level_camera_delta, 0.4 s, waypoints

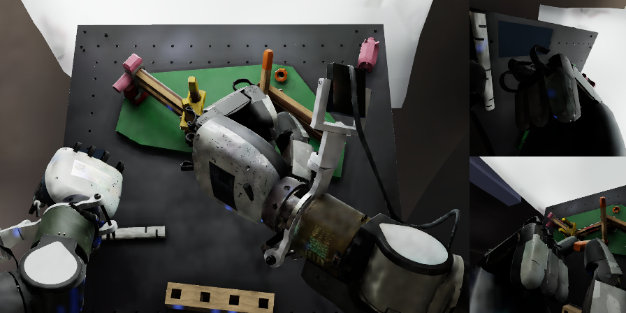R 17 596 282, 8 88 47, 96 6 -28, 9, tips 41 88 63, 42 53 68, 23 74 2, 36 73 -13, 47 71 -29. L -232 796 227, 0 100 -8, -3 8 100, 27, tips 35 -98 76, 32 -43 79, 25 -73 17, 41 -70 5, 56 -67 -8. Camera 854, -3 93 37, 100 3 0

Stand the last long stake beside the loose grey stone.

R520516550511508500491i500500500l500500500 L500500500500500499497t500499500i500501500
